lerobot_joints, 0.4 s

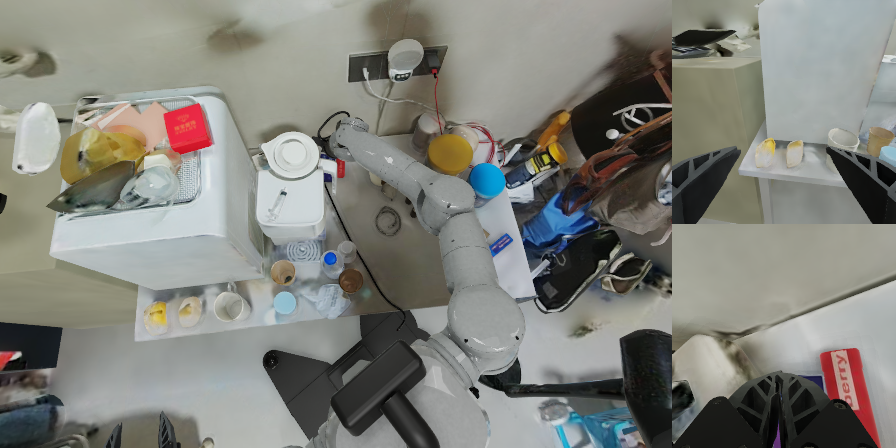R joints -25 -52 18 -48 138 19 -45, 647 -340 43, 51 -4 -86, -68 -63 -37, 0. L joints 125 -77 -163 -123 -27 29 -77, 252 407 258, 89 -37 -25, -38 -92 -1, 79. Camera 124 19 1033, 28 -21 -94, -61 -79 0
{"right_j1.pos": -25.0, "right_j2.pos": -52.5, "right_j3.pos": 17.9, "right_j4.pos": -48.1, "right_j5.pos": 137.7, "right_j6.pos": 19.3, "right_j7.pos": -45.4, "right_grip.pos": 0, "left_j1.pos": 124.7, "left_j2.pos": -77.2, "left_j3.pos": -163.2, "left_j4.pos": -123.4, "left_j5.pos": -26.9, "left_j6.pos": 28.8, "left_j7.pos": -77.2, "left_grip.pos": 100}

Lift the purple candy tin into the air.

{"right_j1.pos": -24.7, "right_j2.pos": -57.1, "right_j3.pos": 15.0, "right_j4.pos": -39.6, "right_j5.pos": 133.2, "right_j6.pos": 21.1, "right_j7.pos": -39.3, "right_grip.pos": 0, "left_j1.pos": 124.7, "left_j2.pos": -77.2, "left_j3.pos": -163.2, "left_j4.pos": -123.4, "left_j5.pos": -26.9, "left_j6.pos": 28.8, "left_j7.pos": -77.2, "left_grip.pos": 100}
